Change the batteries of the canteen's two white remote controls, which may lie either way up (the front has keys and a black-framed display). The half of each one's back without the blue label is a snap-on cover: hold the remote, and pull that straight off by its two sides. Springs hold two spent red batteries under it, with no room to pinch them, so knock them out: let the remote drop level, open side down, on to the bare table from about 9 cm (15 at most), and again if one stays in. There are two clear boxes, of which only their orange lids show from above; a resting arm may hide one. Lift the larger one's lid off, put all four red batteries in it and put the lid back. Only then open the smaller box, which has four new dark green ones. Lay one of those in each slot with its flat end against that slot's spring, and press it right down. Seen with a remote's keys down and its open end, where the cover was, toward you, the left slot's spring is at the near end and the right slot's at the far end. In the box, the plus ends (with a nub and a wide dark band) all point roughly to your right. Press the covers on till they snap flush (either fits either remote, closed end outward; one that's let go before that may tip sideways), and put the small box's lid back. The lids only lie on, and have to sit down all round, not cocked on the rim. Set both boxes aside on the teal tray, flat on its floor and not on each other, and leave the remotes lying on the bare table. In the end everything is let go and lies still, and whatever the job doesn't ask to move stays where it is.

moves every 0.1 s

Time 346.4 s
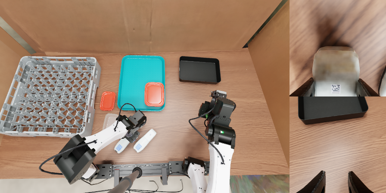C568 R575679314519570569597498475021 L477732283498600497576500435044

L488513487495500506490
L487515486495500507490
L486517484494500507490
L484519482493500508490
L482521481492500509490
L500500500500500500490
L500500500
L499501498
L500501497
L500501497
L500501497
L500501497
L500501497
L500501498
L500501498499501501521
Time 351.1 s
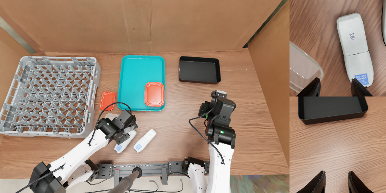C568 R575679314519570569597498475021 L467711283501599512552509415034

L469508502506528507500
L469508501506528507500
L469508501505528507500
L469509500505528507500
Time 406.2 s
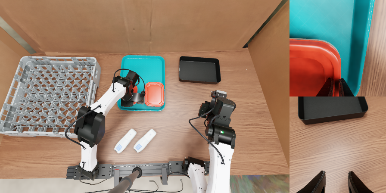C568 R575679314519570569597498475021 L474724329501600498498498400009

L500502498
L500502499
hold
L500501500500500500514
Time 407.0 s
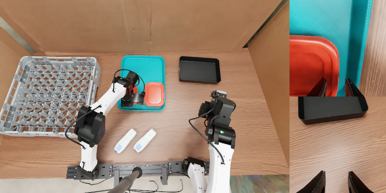C568 R575679314519570569597498475021 L474725328501600497498497400022

hold
L503490505503500499500
L505480510505500498500
L505470510505500498500
L504460510505500497500
L503455508505500498500
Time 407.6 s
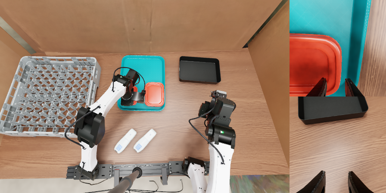C568 R575679314519570569597498475021 L474720329501600498498498400022

L503453507505500498500
L503464507505500498500
L503476507505500498500
L502485505503500498500
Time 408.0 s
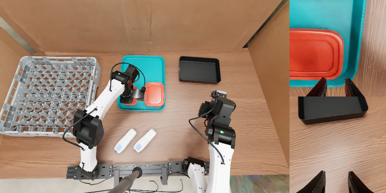C568 R575679314519570569597498475021 L475713330502600500498500400022

L501488504
L501488504503500499500
L501488504503500499500
L501489504
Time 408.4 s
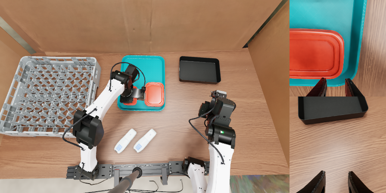C568 R575679314519570569597498475021 L475712330502600500498500400022

L501491503
L500495502
hold
hold
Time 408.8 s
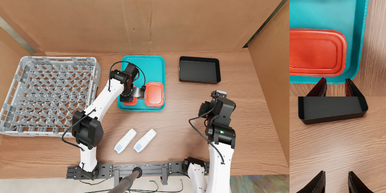C568 R575679314519570569597498475021 L475709331503600502498502400022

hold
L497511510
L495521521
L493529526
L492544527497500501500
L489551524496499502500
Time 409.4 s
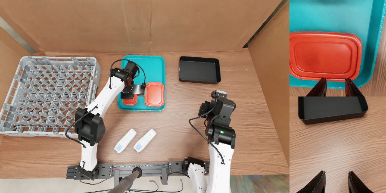C568 R575679314519570569597498475021 L476713338504600505498505400022

L490546520496500502500
L493541512496500501500
L494537508497500501500
L494533504497500501500
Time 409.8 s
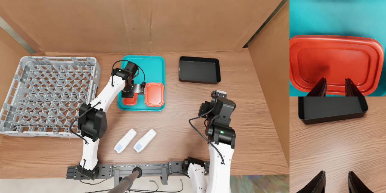C568 R575679314519570569597498475021 L476719342505600507499507400022

L491536498494500502500
L489539493492500504500
L488541491491500504500
L488540491491500504500
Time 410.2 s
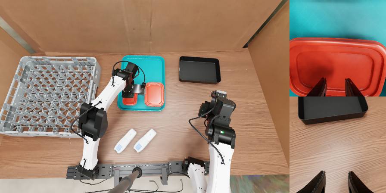C568 R575679314519570569597498475021 L476722342505600506498506400022

L488539491491500504500
L489536492492500504500
L489536492490500504500
L490536492489500505500
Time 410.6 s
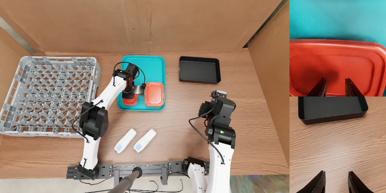C568 R575679314519570569597498475021 L475725341503600502498502400022

L490533493490500505500
L492526497493500503500
L493521499495500502500
L492521498495500502500
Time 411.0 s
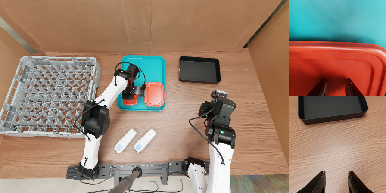C568 R575679314519570569597498475021 L475727341502600499498499400022

L492522498495500502500
L492522498495500502500
L493520497496500502500
L492520496496500502500
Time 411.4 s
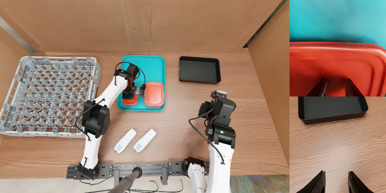C568 R575679314519570569597498475021 L475727341502600499498499400022

L492520496495499503500
R500500500500500500540 L497506500499500501500
R500500500500500500540 L502492504502500499500
R499500500500500500538 L506480508505500498500
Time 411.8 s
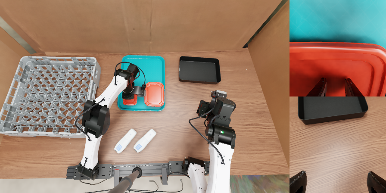C568 R575679314519570569597498475065 L475727341502600499498499400022

R500500500500500500519 L507470513508500497500
R500500500500500500509 L508463515510500496500
L506458510508500497500
L504452505506500497500
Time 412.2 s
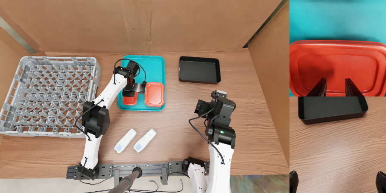C568 R575679314519570569597498475078 L476721344503600502498503400022

L493454501509493495500
L482461496511485493500
L472465488511479492500
L469466484510475491500
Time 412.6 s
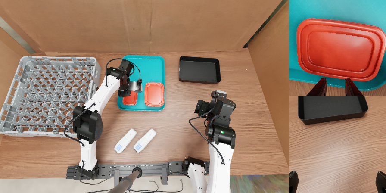C568 R575679314519570569597498475078 L470714342507599511510511401022

L472469482509475491500
L474472481509475490500
L474473481509475490500
L473474480509474490500
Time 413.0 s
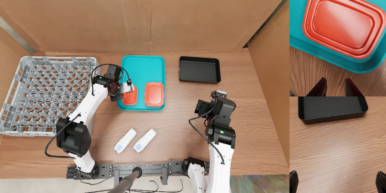C568 R575679314519570569597498475078 L460708337509597522535518408022

L473474481509474490540
L473475481509474490540
L473476482509474490537
L473477482509474490519
